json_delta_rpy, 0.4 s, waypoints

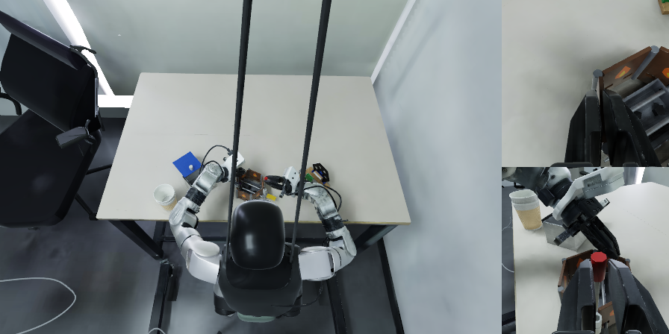R 310 -37 139, 39 90 -18, 92 -40 -1, 10. L 384 46 71, 44 -63 -63, -82 -57 0, 4. Camera -163 33 1019, 51 -1 -86, 1 -100 2

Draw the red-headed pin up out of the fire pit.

{"right": {"position": {"x": 2.0, "y": -3.2, "z": 1.6}, "rotation": {"roll": 0.2, "pitch": 0.1, "yaw": -0.8}, "grip": 0.00}, "left": {"position": {"x": 0.0, "y": 0.3, "z": 0.0}, "grip": 0.00}}
